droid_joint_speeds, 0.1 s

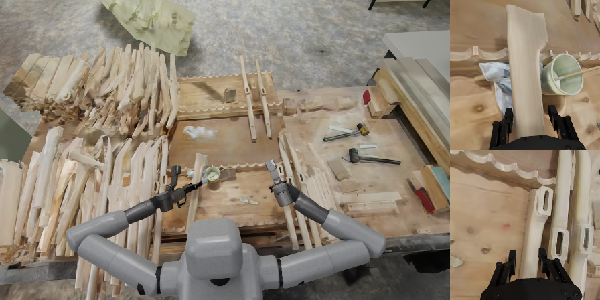R joints 125 78 -123 -131 136 50 -67, 410 -302 125, 55 -17 -82, 22 -91 34, 34. L joints 77 118 -58 -120 -135 0 24, 468 114 58, 62 -47 -63, -14 -86 50, 54. Camera -95 -15 1206, 56 -3 -83, -5 -100 0

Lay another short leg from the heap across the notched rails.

[-0.10, -0.10, -0.20, -0.21, 0.19, -0.88, -0.72, 0.44, -0.02, 0.01, 0.01, 0.00, -0.01, -0.01, 0.00, 0.24]
